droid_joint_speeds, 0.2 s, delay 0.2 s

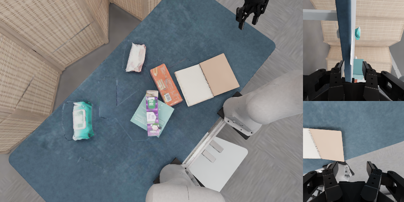R joints -11 -5 -27 -131 -9 97 -55, 270 -499 233, -46 20 -86, -40 -92 0, 59. L joints 129 61 -4 -96 -28 73 31, -81 601 9, 90 -43 -3, 3 -1 100, 38. Camera 232 166 956, 13 -13 -98, -71 -70 -1

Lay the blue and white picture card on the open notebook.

[0.00, 0.00, 0.00, 0.00, 0.00, 0.00, 0.00, 0.31, -0.02, -0.11, -0.05, -0.25, -0.03, 0.16, 0.03, 0.56]
